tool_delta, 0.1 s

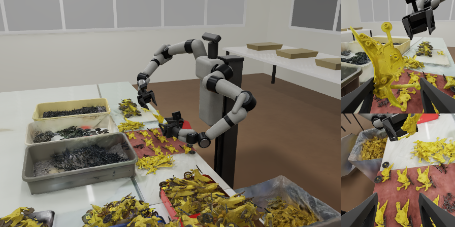R -111 603 1784, 49 42 -76, -87 31 -39, 51. L -34 641 1595, -64 -13 76, 76 1 65, 55. Camera 825, 0 34 94, 100 0 0

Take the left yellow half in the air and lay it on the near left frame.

R523516512512517502501 L508497525503521497486
